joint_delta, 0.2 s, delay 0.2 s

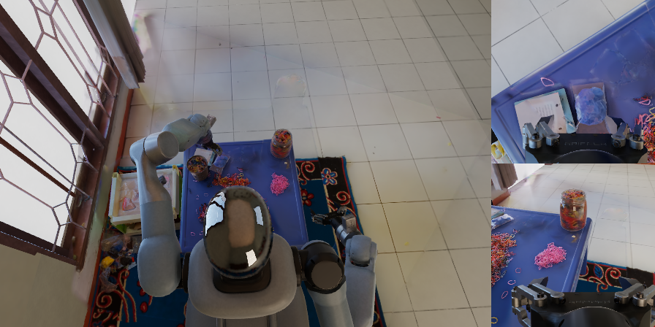R joints -110 77 72 135 17 -33 -38, 299 -342 561, 78 19 -60, 24 -97 0, 104. L joints -46 -83 125 -58 -131 39 12, 644 122 475, 16 -11 -98, -56 -83 0, 78. Camera -139 -14 1738, 49 -1 -87, -6 -100 -2

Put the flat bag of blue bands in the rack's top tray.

L544477496531498488491501
